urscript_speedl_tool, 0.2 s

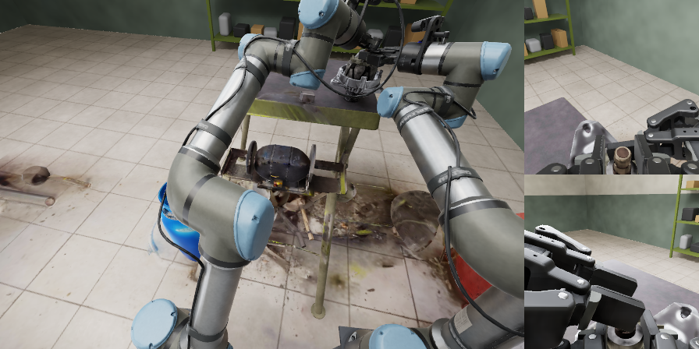R 328 259 758, -61 21 76, 78 0 63, 31. L 325 231 756, 70 39 60, 65 0 -76, 28. Camera 1331, 2 73 68, 100 -2 0

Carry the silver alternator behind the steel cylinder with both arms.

speedl(in_tool([0.000, 0.000, 0.000, 0.00, 0.00, 0.00]), a=5) # right
rq_move(254) # right
speedl(in_tool([-0.001, 0.002, 0.008, 0.00, 0.00, 0.00]), a=5) # left
rq_move(173) # left
